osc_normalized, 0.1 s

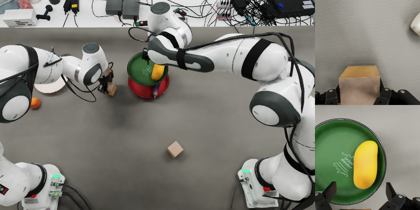R 522 -33 224, 3 1 -100, -21 -98 -1, 89. L 494 249 40, -1 0 -100, 93 -36 -1, 59. Camera -55 -1 1053, 39 -3 -92, -3 -100 2

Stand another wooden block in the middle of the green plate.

[-0.169, -0.033, -0.046, 0.001, -0.017, 0.100, -1.00, 0.003, -0.010, 0.150, 0.000, 0.000, 0.000, 0.57]
